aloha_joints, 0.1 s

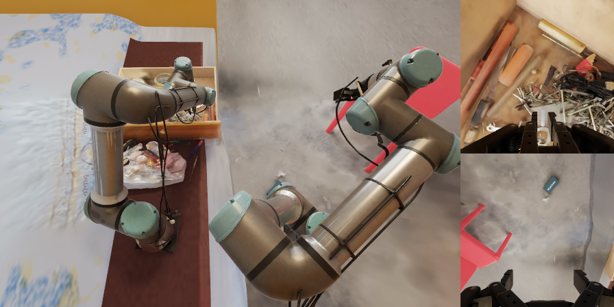R joints 44 -128 109 -95 -70 -42, 373 -368 447, 51 -2 -86, 0 100 -3, 88. L joints 73 -58 97 -129 -90 -55, 643 245 25, 0 0 -100, -61 79 0, 18. Camera -199 13 1032, 51 1 -86, 5 -100 2
[1.275, -1.011, 1.686, -2.249, -1.573, -0.958, 0.21, 0.766, -2.227, 1.910, -1.666, -1.216, -0.734, 1.00]

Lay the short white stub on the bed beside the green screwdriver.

[1.275, -1.005, 1.690, -2.258, -1.573, -0.956, 0.21, 0.766, -2.227, 1.910, -1.666, -1.216, -0.734, 1.00]
